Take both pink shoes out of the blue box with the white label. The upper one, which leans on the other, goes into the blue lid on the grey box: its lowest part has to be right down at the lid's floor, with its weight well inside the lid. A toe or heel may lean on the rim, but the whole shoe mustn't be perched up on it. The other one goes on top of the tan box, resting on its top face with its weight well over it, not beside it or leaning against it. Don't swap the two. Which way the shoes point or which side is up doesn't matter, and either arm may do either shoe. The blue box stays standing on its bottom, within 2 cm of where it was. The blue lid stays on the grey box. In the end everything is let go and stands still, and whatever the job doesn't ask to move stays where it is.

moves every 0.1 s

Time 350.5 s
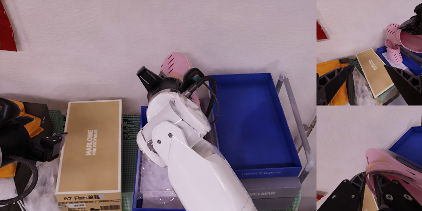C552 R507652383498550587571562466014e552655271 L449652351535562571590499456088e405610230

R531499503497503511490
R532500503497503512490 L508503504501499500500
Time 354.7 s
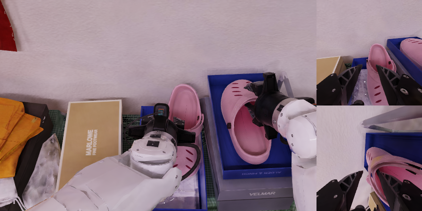C552 R557669387474555579512583446042e576669266 L510682379514553584599498485043e452618270

hold
hold
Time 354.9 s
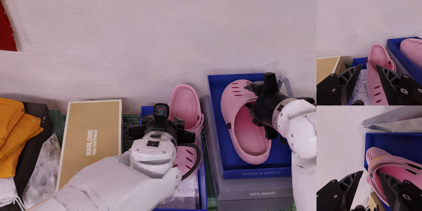C552 R557669387474555579512583446042e576669266 L510682379514553584599498485043e452618270

hold
R502495493
R504490487
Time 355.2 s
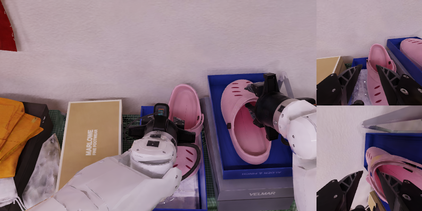C552 R557668385474556579513583445042e577670266 L510681379514553584599498485043e452618270

R508481480501501501500
R509476474502501501500
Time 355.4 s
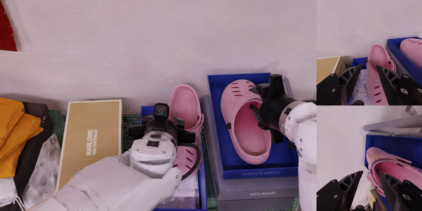C552 R558665382474556579512583445042e578671265 L510681379514553584599498485043e452618270

R509465475506500502508
R508460477510500503508
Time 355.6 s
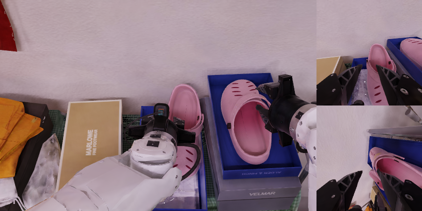C552 R560656375473551582511586450048e580674263 L510681379514553584599498485043e452618270

R508459479511501504511
R507461480510500504508e516505492
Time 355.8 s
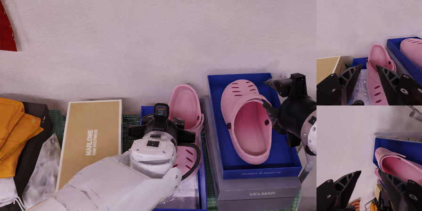C552 R561650372473545585509589455053e581676261 L510681379514553584599498485043e452618270

R506470485508500503507e516501494
R507480490506501500500
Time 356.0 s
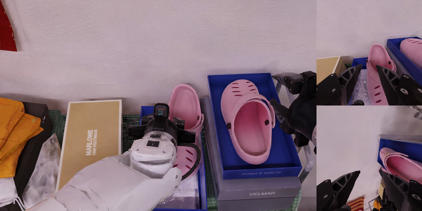C552 R563642368472538588507592462059e585676260 L510681379514553584599498485043e452618270

R501492495
R501497498
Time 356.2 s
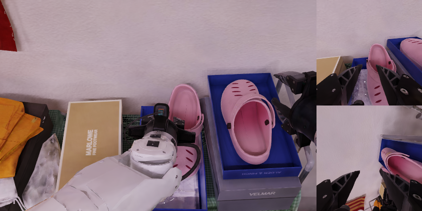C552 R563640368472537589507593464059e585676260 L510681379514553584599498485043e452618270

hold
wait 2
L501506508500499501500
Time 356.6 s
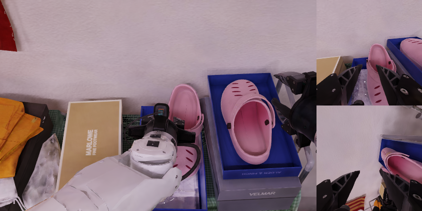C552 R563641367472537589507593464059e585676260 L510682380513553584599498486043e453619270

L502512516501498502500
L504520521501499503500
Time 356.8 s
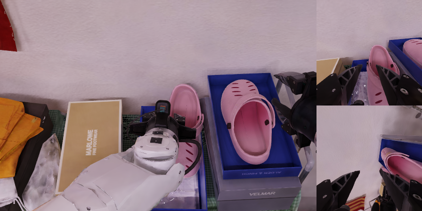C552 R563641367472537589507593464059e585677259 L510683383512552585599499487043e455621271

L505523523501499503500
L503522521
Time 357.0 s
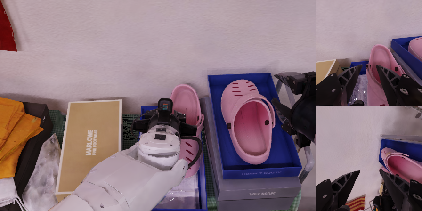C552 R563641367472537589507593464059e585677259 L511687388511551585599501487043e460626273

L503520518
L501516516
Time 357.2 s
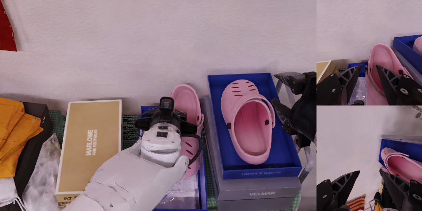C552 R563641367472537589507593464059e585677259 L512691393510551585599501487043e465631274

L501513513
L501508506499500500460
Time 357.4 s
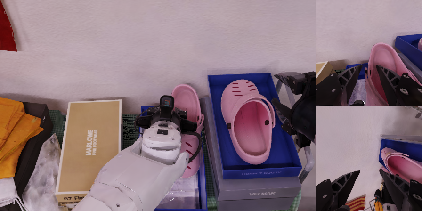C552 R563641367472537589507593464059e585677259 L512693395510551585599501487036e468635274

L501504501499500500460
L500501500500500500472
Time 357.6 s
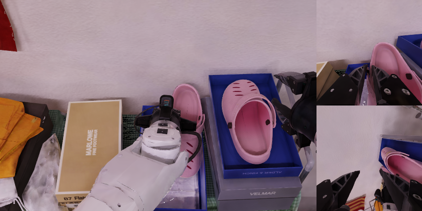C552 R563641367472537589507593464059e585677259 L512693395510551585599501488015e469635274

L501502499500500500485
L501502499500500500486
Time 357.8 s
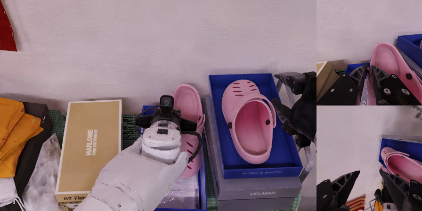C552 R563641367472537589507593464059e585677259 L512693395510551585599501488015e469635274

L501502499499500501486
L500492497
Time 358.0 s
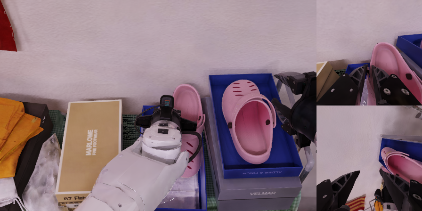C552 R563641367472537589507593464059e585677259 L512693395510552585599501488015e469635274

L500483496498500500490
L497469494495499499490
